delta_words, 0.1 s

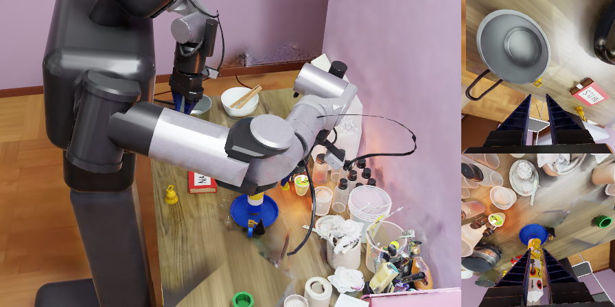R 132 947 947, -16 99 4, -33 -2 -95, 25. L -144 1022 1297, -13 99 -10, 67 2 -74, 33. Camera 1110, 0 67 74, 100 0 0

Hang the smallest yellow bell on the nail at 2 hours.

R left 1 up 3 away 5 tipaway 0 close 25 L left 2 down 9 tipnear 1 open 1
